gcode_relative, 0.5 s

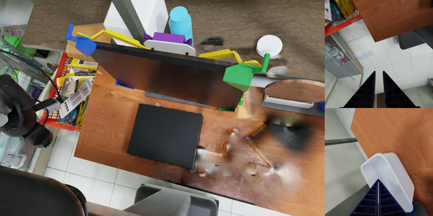R 440 -629 51, 48 -44 -76, -55 52 -65, 4. L 157 340 216, -24 10 -97, -38 -93 0, 17. Camera 179 -173 854, 22 23 -95, 18 -96 -20

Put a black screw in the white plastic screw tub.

T1 G91 G1 X0.4 Y-0.1 Z0.2 A0.0 B0.0 C0.0 S0.0
T2 G91 G1 X0.0 Y0.0 Z0.0 A0.0 B0.0 C0.0 S17.7
